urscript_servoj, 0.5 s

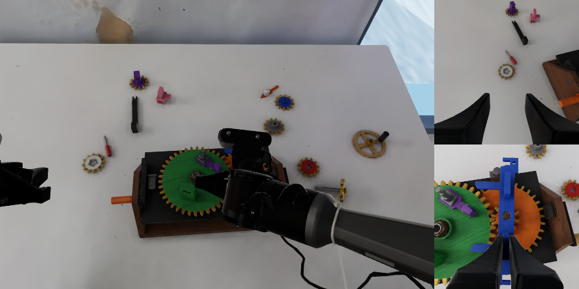R joints 63 93 -62 -32 56 84, 251 -61 137, 48 -8 -87, -14 -99 1, 6. L joints 29 53 -36 -38 50 59, 244 310 200, 65 -15 -75, -22 -97 0, 41. Camera 2 4 683, 52 -3 -85, -2 -100 2
servoj([1.1022, 1.6270, -1.0869, -0.5605, 0.9838, 1.4740]) # right
rq_move(238) # right
servoj([0.5042, 0.9296, -0.6265, -0.6578, 0.8734, 1.0331]) # left
rq_move(150) # left

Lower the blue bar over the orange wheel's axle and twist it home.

servoj([1.1041, 1.6371, -1.0699, -0.5700, 0.9636, 1.4954]) # right
rq_move(255) # right
rq_move(149) # left
